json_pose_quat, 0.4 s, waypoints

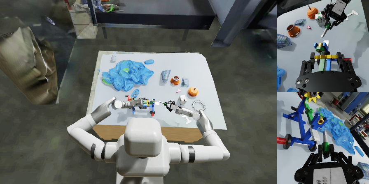R 430 -205 138, 43 90 -11, 73 -28 62, 16. L 408 -39 190, 29 -88 -37, -92 -15 -36, 49. Camera -122 19 1243, 51 1 -86, 3 -100 1
{"right": {"position": [0.430, -0.205, 0.138], "rotation": [0.148, -0.464, -0.583, -0.650], "gripper": 0.016}, "left": {"position": [0.408, -0.039, 0.190], "rotation": [0.235, 0.561, -0.608, 0.510], "gripper": 0.049}}

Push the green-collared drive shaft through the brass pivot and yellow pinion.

{"right": {"position": [0.440, -0.194, 0.146], "rotation": [0.163, -0.411, -0.632, -0.636], "gripper": 0.000}, "left": {"gripper": 0.046}}
